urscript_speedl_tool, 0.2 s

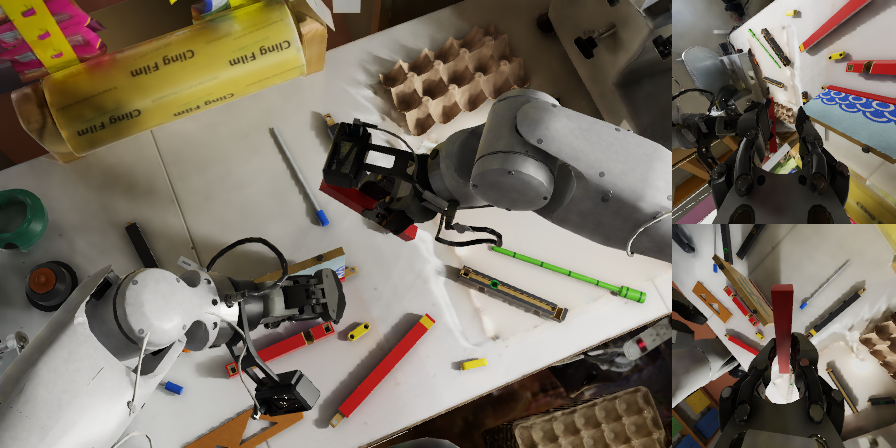R 44 859 295, -55 83 4, 28 14 95, 19. L -14 848 177, 72 66 20, -66 75 -7, 31. Camera 1063, 0 95 30, 100 0 0

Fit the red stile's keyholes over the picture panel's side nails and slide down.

speedl(in_tool([0.077, 0.065, -0.021, -0.13, -0.17, 0.64]), a=5) # right
rq_move(246) # right
speedl(in_tool([0.000, 0.000, 0.000, 0.00, 0.00, 0.00]), a=5) # left
rq_move(188) # left
